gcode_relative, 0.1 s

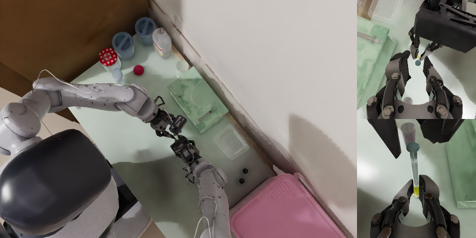R 376 -41 72, 3 89 -46, 100 -3 1, 9. L 377 -24 154, 22 -68 -70, -94 -33 3, 23. Camera 291 -147 1471, 10 12 -99, 78 -63 0

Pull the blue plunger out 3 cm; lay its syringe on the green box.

T1 G91 G1 X0.5 Y0.0 Z0.3 A0.0 B0.0 C0.0 S0.0
T2 G91 G1 X-0.1 Y0.1 Z-0.5 A0.0 B0.0 C0.0 S24.0
